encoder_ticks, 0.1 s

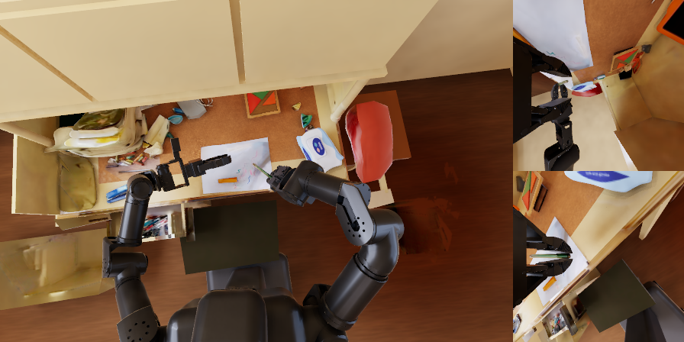R joints 47 -152 -23 -110 61 -21 2, 448 -169 58, 22 23 -95, -74 67 -1, 12. L joints -44 29 -31 -76 101 62 -8, 530 -7 141, 22 -95 -22, -34 -28 90, 49. Camera 279 -84 1187, 18 -2 -98, -13 -99 0
2582,313,1785,796,2745,1806,2067,12,1547,2375,1691,1184,3196,2753,1956,49

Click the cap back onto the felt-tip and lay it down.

2579,307,1795,812,2751,1785,2045,0,1542,2383,1697,1179,3206,2762,1961,50
